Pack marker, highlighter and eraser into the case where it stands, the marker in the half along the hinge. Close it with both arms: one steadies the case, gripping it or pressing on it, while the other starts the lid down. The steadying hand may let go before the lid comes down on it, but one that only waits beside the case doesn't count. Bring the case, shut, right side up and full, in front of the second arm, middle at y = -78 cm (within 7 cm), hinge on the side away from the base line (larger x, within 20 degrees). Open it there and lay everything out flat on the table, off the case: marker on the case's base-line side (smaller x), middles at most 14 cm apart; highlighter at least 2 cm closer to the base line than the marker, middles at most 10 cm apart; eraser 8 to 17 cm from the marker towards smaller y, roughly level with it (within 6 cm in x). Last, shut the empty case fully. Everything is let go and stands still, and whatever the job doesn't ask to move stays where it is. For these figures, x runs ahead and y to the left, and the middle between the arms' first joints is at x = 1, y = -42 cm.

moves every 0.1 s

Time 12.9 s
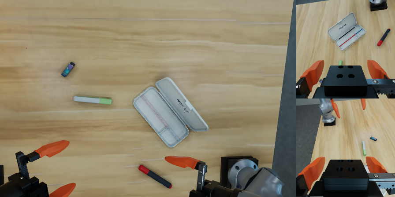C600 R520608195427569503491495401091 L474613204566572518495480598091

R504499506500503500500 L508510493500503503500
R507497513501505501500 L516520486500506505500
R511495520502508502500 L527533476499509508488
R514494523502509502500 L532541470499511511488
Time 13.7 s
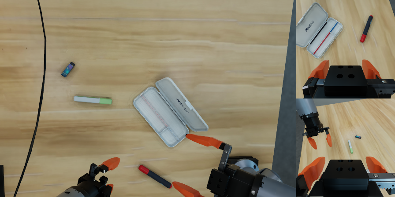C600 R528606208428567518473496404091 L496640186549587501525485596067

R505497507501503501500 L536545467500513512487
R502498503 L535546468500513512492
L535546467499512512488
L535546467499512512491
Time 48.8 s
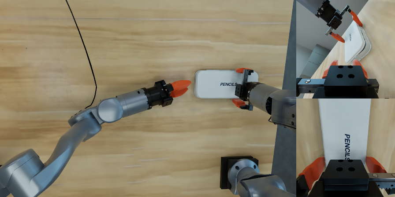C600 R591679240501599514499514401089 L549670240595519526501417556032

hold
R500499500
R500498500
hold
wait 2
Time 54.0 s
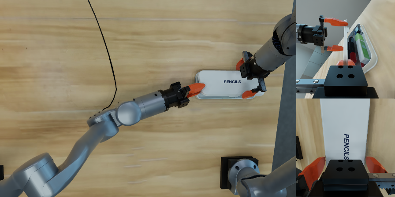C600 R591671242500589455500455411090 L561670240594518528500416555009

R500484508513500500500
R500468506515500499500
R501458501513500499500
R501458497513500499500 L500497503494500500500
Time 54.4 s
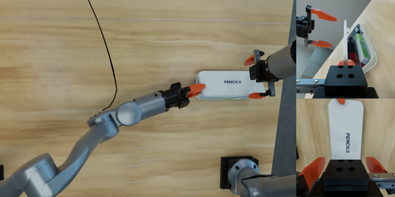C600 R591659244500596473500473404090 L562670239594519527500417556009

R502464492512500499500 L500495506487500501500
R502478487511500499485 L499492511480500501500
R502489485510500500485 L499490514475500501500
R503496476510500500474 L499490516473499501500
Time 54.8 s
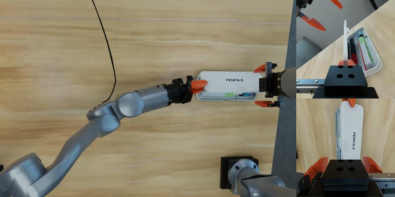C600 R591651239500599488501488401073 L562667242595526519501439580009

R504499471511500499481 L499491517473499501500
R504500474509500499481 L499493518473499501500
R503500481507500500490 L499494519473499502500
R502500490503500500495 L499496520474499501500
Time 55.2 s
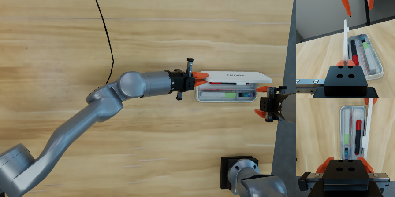C600 R593651231500600500501500400051 L562665247594533507501477597009

R501499496 L499497521474499501500
L499500521473499501500
L499500521473499501500
L499502520475499501500
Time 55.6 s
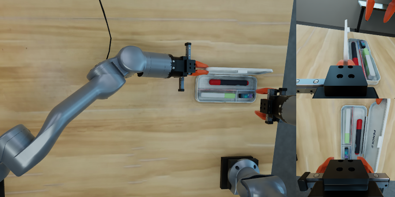C600 R593651230500600500501500400051 L562665252594534493501518598008

L499503520476499501500
L499503516481499500500
L499502514487499500500
L499501508494500500500
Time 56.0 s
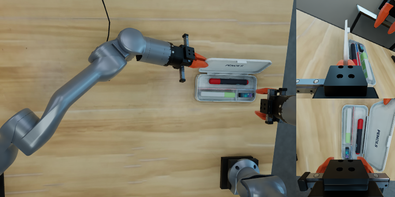C600 R593651230500600500501500400051 L562666256594531485501542591008

L499499506
L499498504
L499498503
L499498503
L499498503
L499498503
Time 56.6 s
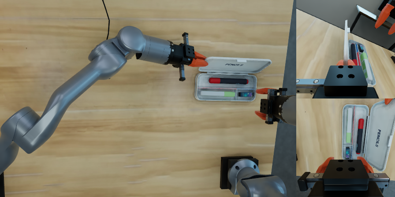C600 R593651230500600500501500400051 L562666257594531485501542591008

L499499502
L500499501
hold
hold
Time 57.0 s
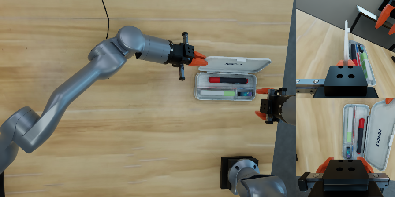C600 R593651230500600500501500400051 L562666257594531485501542591008

R490513503500501500493 L499499501500499500522
R479526506500502500493 L499499501500499500522
R467541505499501500485 L499501500500500500515
R460548506499501500488 L499502500
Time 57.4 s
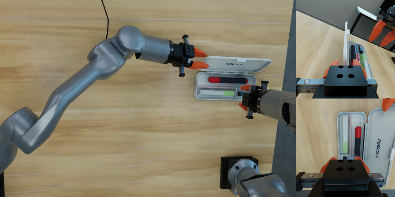C600 R583662233500600502496502400037 L561665257594530486500541591029

R467541503498500499489 L486497502
R476530501498499499494 L473492504
R487515500 L468487505501500501500
R495506498 L469487501
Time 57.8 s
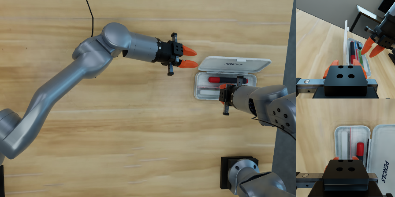C600 R575672234501600500496500400028 L551663258594531485500541591029

R499501499 L468487494505501503518
L465487490508501505518
L461483485510502507529
L457482481511502508521
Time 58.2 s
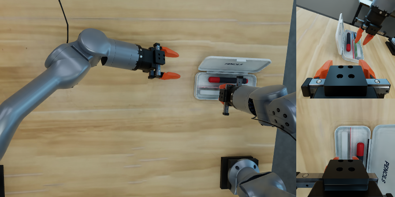C600 R575672234501600500496500400028 L536659252590541487500530595060

L458480481510502507528
L459482481510502507519
L469486486508501505518
L478489490505501503509
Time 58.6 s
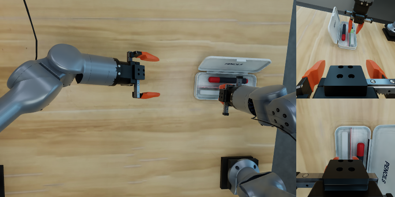C600 R575672234501600500496500400028 L522653245586551491500518598088

L489496495502501502505
L496498499
hold
hold
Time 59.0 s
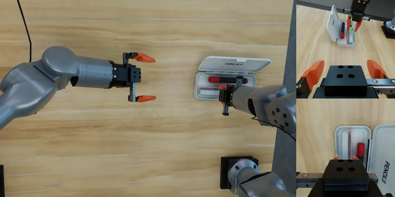C600 R575672234501600500496500400028 L521652244585552490500518598090

R499507500
R498513501
R499513500
R499511499
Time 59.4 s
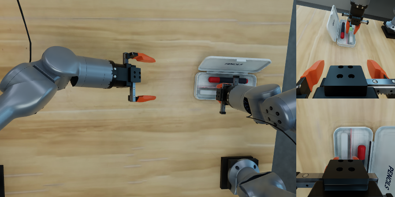C600 R575676234501600500496500400028 L521652244585552491500517598090

R500506499
R500502499
R500500501500500500479
R500499501500500500479
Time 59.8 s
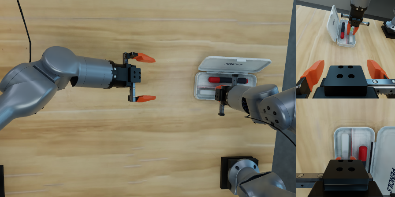C600 R575677234501600500496500400017 L520652244585552491500517598090

R500499501501500500489
R500499501501500500493
R500499500500500500493
R500499500500500500493
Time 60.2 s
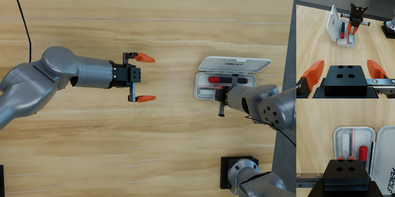C600 R575677234501600500496500400015 L520652244585552491500517598090

hold
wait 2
R500488501
R500477500
R501477490
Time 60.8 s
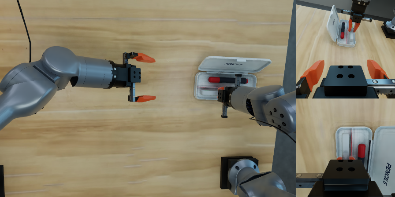C600 R575672233501600500496500400015 L520652244585552491500517598090

R503481479
R506488459
R507494446
R507507444500498500490
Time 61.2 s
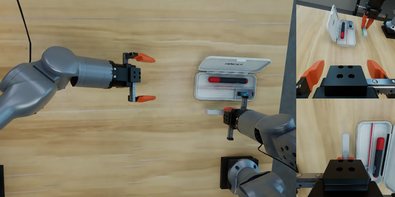C600 R578668217501600500496500400015 L520652244585552491500517598090

R507518450
R506521463
R504519475
R502514488
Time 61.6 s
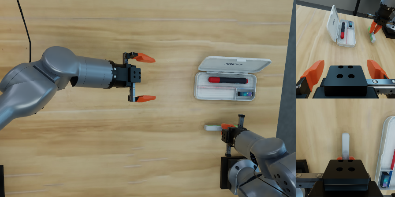C600 R580675204500600501498501400015 L520652244585552491500517598090

R501511494
R500506499
R501503498
R501501498499499500515
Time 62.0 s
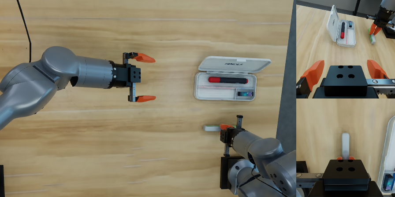C600 R580677204500600501498501400016 L520652244585552491500517598090

R501500498499500500515
R501500499499500500512
hold
hold
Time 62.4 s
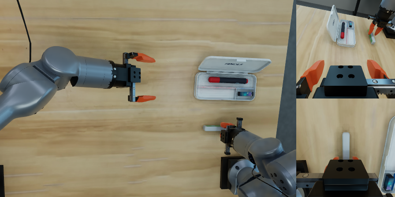C600 R580677203500600500499500400029 L520652244585552491500517598090

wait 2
R501492505
R502485509
R503487528504501500500
R506492543507501500500
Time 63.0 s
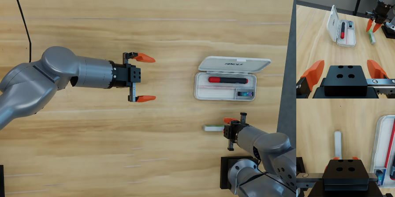C600 R581673211500600503499503400029 L520652244585552491500517598090

R509497553507501499500
R511500557506502499500
R511501556506502500500
R510502553506502500500
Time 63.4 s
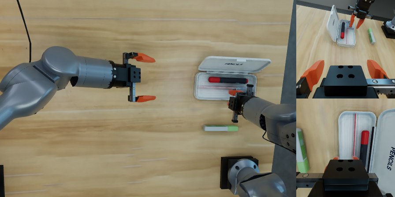C600 R583673233500599512498512401029 L520652244585552491500517598090

R508501540504501499500
R506501528503500499500
R503501514
R502501504
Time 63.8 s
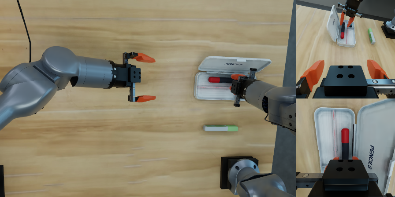C600 R585673243501599516497516401029 L520652244585552491500517598090

hold
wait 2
R500502501
R500504501
R500505500
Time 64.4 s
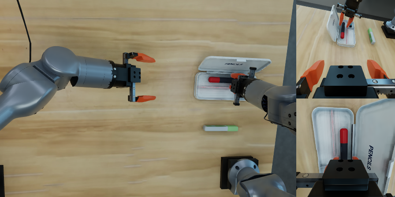C600 R585674244501599516497516401029 L520652244585552491500517598090

R501506499
R501506499
R501506499
R500506500
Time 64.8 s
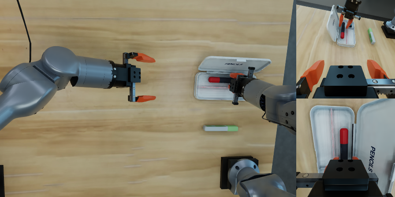C600 R585676244501599517497517401029 L520652244585552491500517598090

R500505499
R500504499
R500505499
R500505499
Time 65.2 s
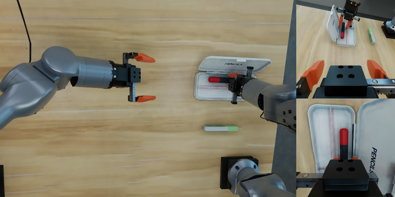C600 R585677244501599516497516401029 L520652244585552491500517598090

R500505499
R500504499
R500505498
R500500500
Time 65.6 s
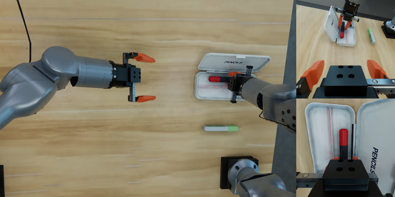C600 R585678245501598517497517402029 L520652244585552491500517598090

R500500500500500500500
hold
hold
R500500498500500500479
